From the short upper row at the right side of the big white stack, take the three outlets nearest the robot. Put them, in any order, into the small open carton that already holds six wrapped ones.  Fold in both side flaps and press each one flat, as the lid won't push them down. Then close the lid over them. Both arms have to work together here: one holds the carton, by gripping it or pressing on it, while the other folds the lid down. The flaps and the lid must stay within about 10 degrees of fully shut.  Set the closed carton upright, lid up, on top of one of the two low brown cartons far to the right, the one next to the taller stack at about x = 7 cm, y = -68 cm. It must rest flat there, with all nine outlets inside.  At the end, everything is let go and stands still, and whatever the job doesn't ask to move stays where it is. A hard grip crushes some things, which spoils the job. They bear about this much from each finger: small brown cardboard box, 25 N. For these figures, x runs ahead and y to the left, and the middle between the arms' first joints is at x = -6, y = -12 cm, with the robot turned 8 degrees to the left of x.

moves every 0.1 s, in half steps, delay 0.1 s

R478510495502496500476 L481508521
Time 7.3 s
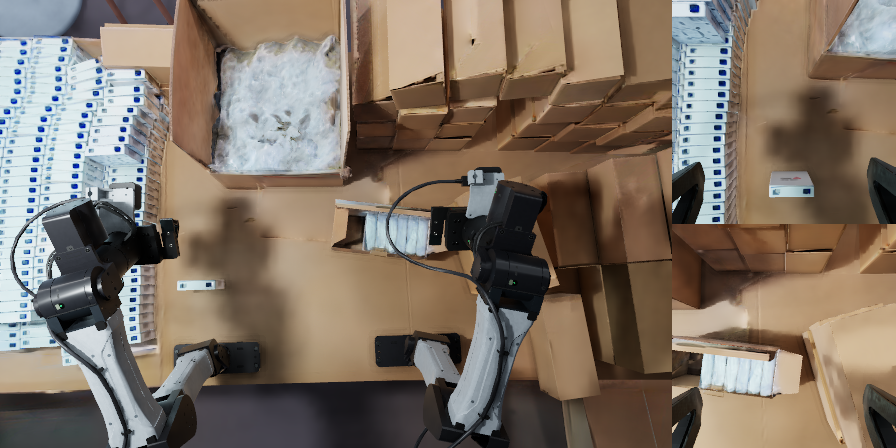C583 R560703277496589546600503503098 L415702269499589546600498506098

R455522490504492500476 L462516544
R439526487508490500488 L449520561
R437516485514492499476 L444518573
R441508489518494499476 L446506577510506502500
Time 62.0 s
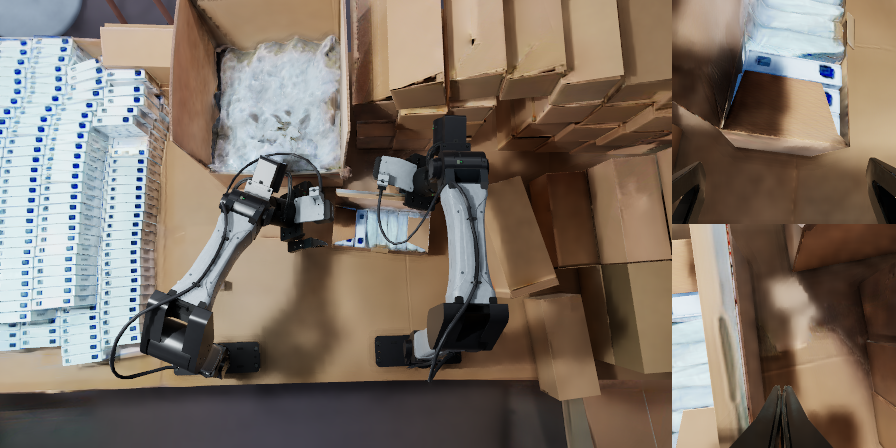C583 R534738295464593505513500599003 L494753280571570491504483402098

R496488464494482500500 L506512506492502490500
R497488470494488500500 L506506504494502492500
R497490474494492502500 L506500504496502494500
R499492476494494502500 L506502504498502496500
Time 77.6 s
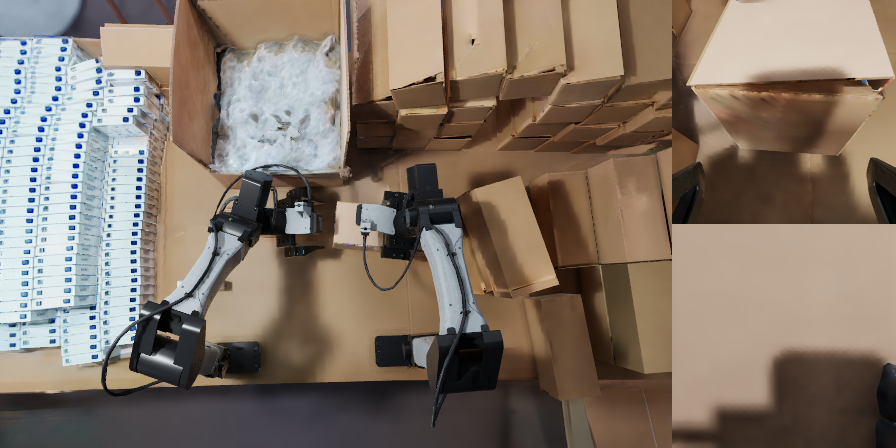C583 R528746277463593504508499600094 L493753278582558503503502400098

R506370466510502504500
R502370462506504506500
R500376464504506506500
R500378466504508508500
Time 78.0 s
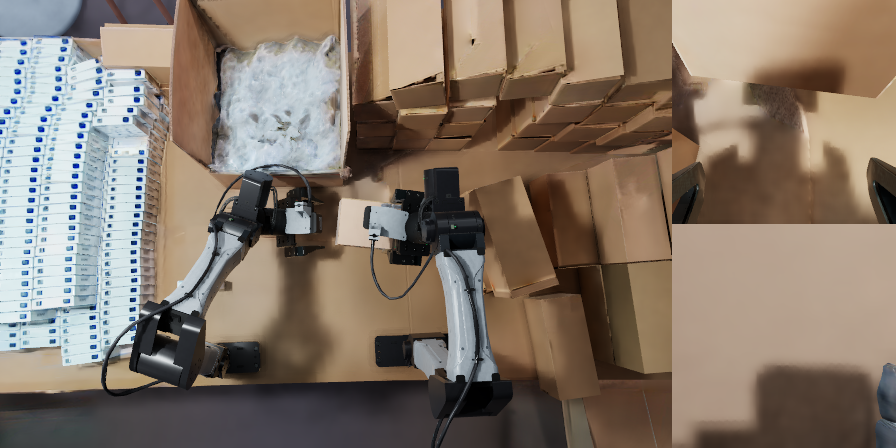C583 R528723273461591513509490599094 L493753278582558503503502400098

R503378474512510509500
R503374482519514511500
R506376492529516513500
R504378502533516516500
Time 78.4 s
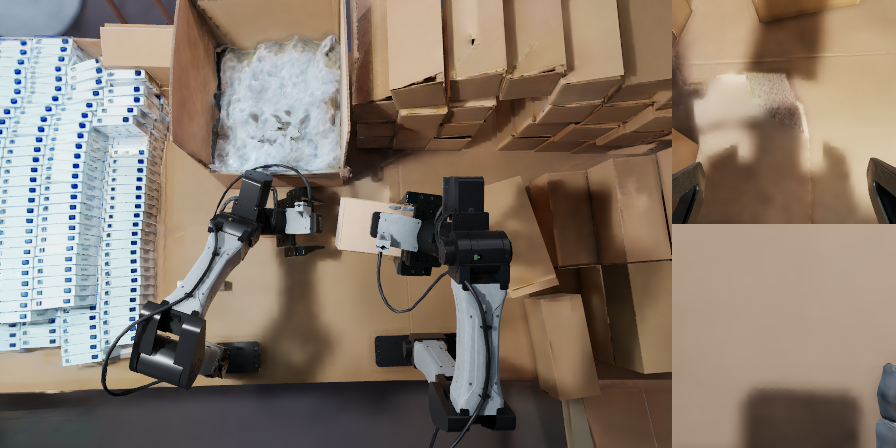C583 R529701270458587526514477596094 L493753278582558503503502400098

R507380514539518518500
R509380526541520518500
R527388529541524516500
R544396530541530514500
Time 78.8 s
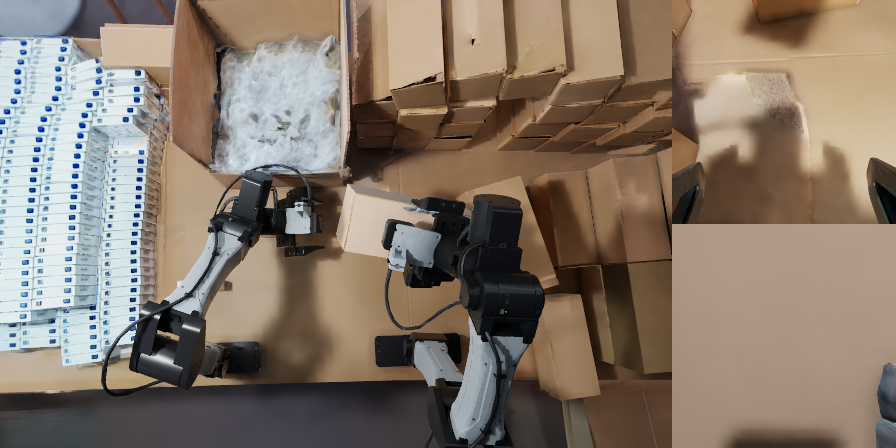C583 R533682270456576548525459588094 L493753278582558503503502400098

R565424523533536510500
R575448518524538507500
R563466517518530505500
R567476517514528501500
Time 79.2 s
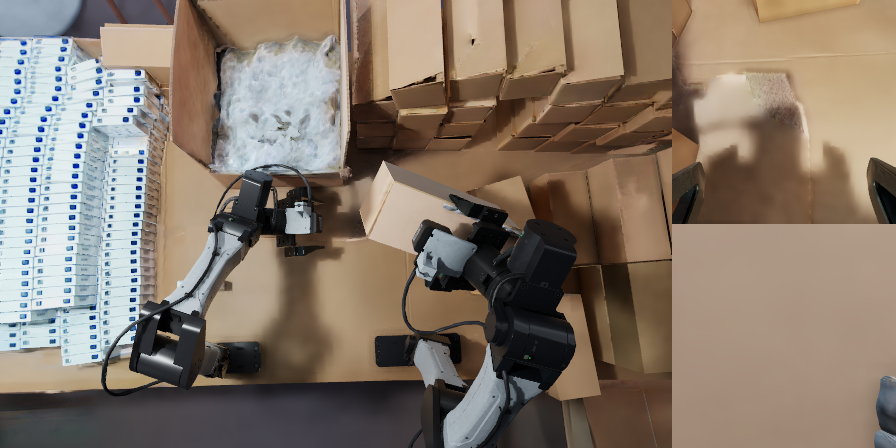C583 R545674269466569564543451576094 L493753278582558503503502400098

R573482514512530499500
R569486515512528499500
R577488510510528496500
R580490508510528494500
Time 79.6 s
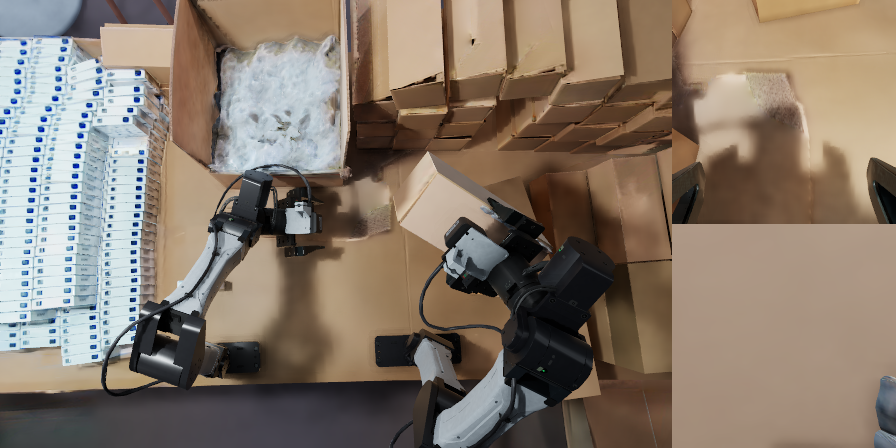C583 R555673268476568570555450567094 L493753278582558503503502400098

R575492510510524496500
R582494508508526494500
R584494506506526494500
R578496506506524494500
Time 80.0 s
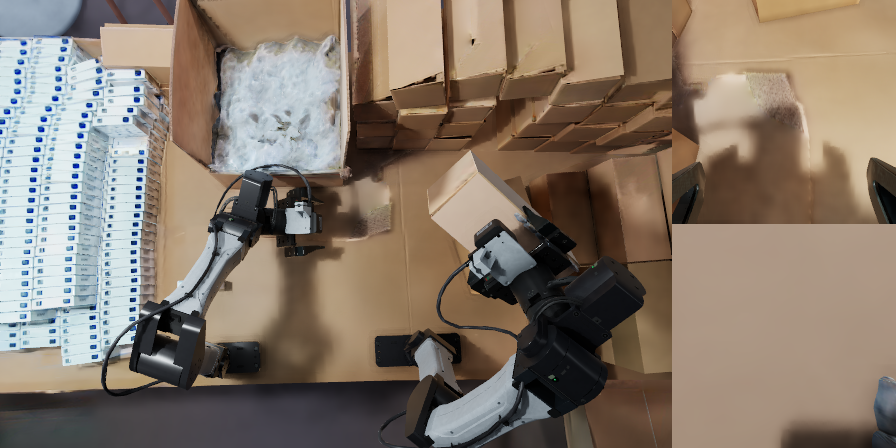C583 R569673265492567574566448554094 L493753278582558503503502400098

R584498500504526494500
R590500496504528494500
R588500496502526494500
R589502488502528494500
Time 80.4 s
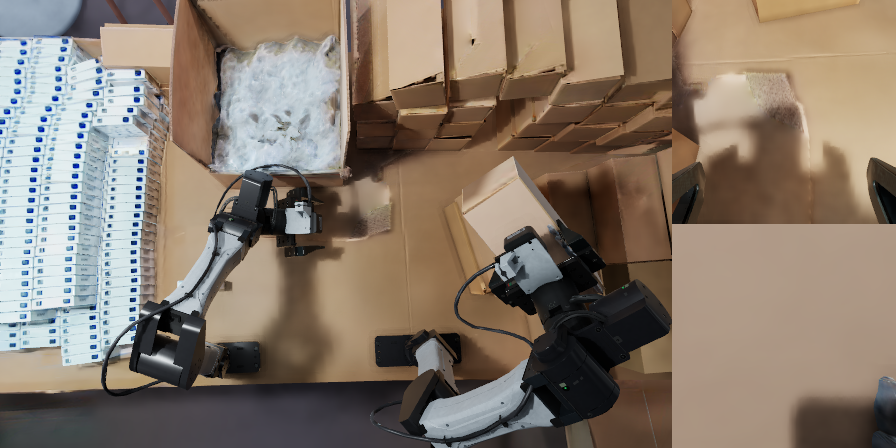C583 R579673261504566575573447543094 L493753278582558503503502400098

R591504481502528494500
R587504478502528494500
R587508468500528492500
R584510464498526492500
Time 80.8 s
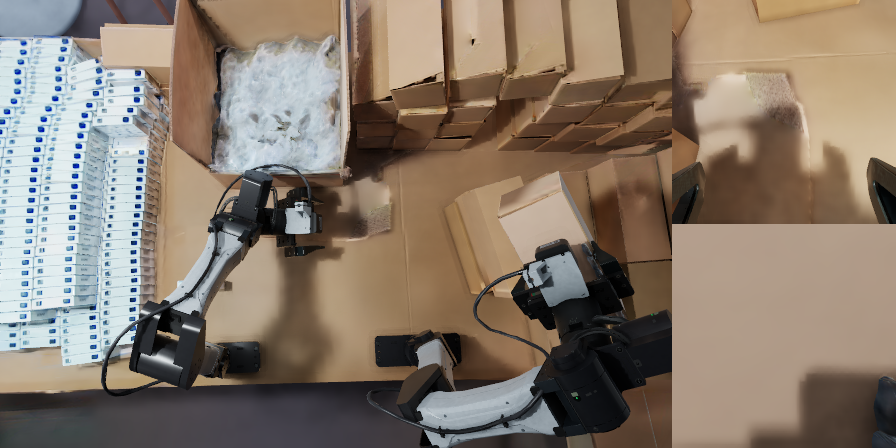C583 R589672254518566573578445531094 L493753278582558503503502400098

R582512460498526492500
R582514454498526494500
R584516450496526496500
R584518448496526496500
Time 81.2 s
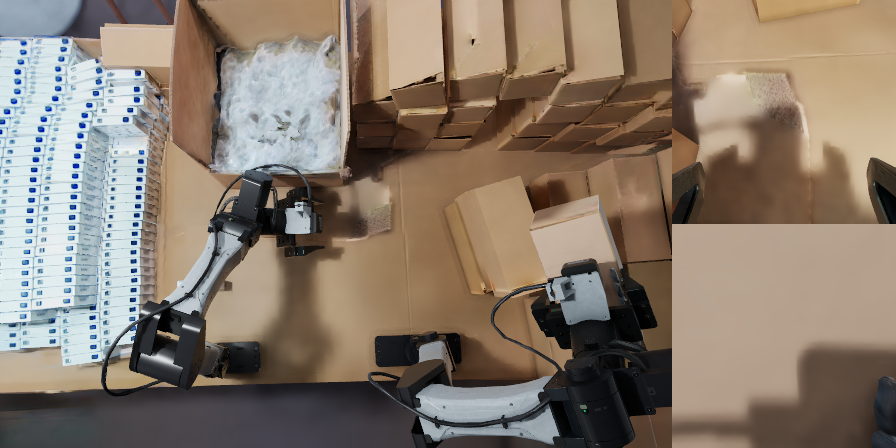C583 R600672243536566566580442515094 L493753278582558503503502400098

R584520448496526498500
R585522446494524500500
R589524444494524502500
R593530441492522504500
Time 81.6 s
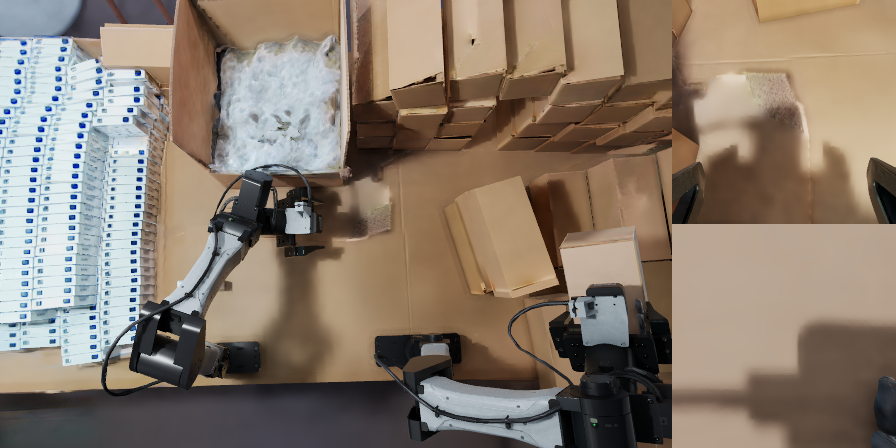C583 R608674234544568559581442505094 L493753278582558503503502400098

R591532437492522504500
R585530440492520504500
R579544442488516507500
R575558444487512511500
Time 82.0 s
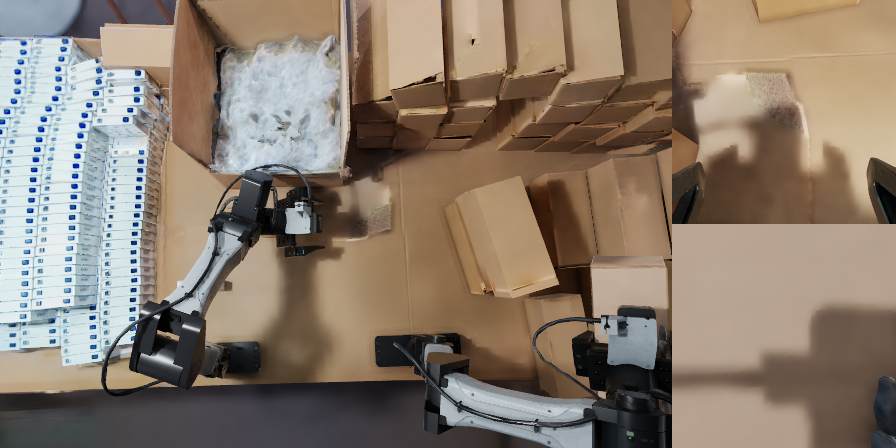C583 R617678225547571552585447497094 L493753278582558503503502400098

R572566448485508513500
R564586455483502519500
R560602461483498525500
R552604465483496525500
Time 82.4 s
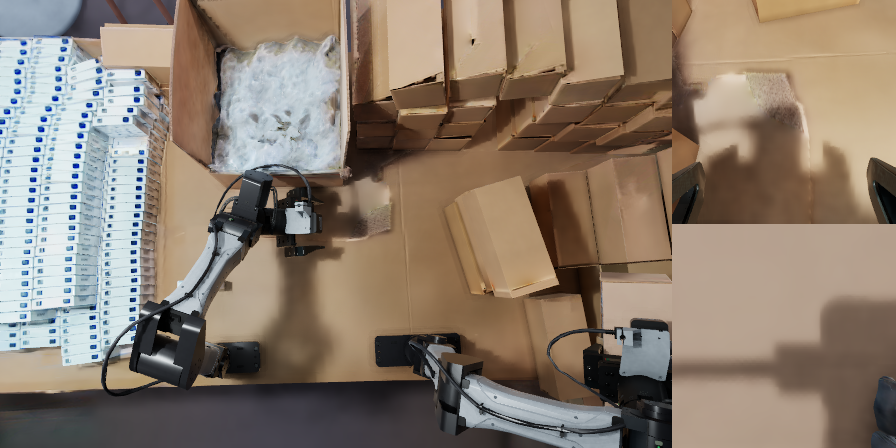C583 R622687220541578548589454498094 L493753278582558503503502400098

R550606465483496525500
R548608464483494523500
R546604466483494521500
R548610466483494521500
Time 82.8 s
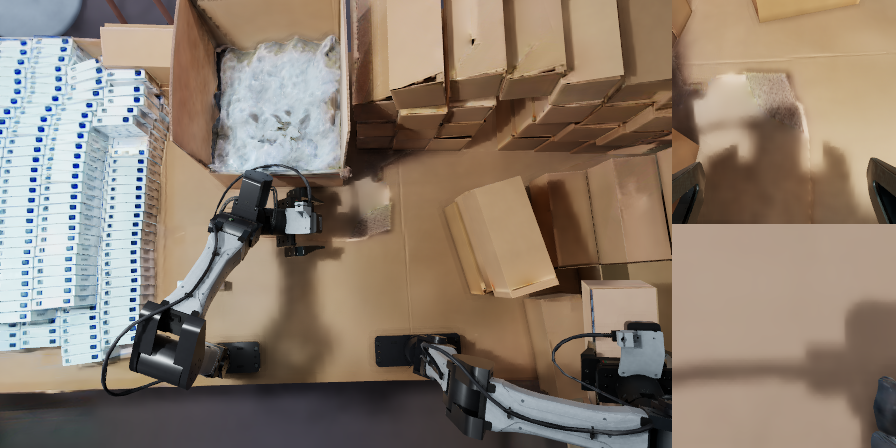C583 R624700218527585546595468504094 L493753278582558503503502400098

R550612465483494521500
R550604467485494517500
R547602472485496517500
R539594476487498515500
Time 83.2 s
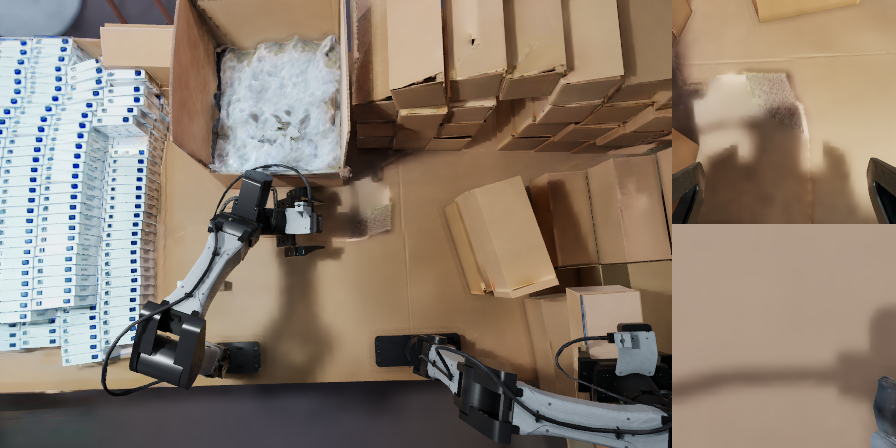C583 R627714215515589543598480508094 L493753278582558503503502400098

R533588480489498515500
R527576481489498513500
R525570483491500512500
R521566485491500512500
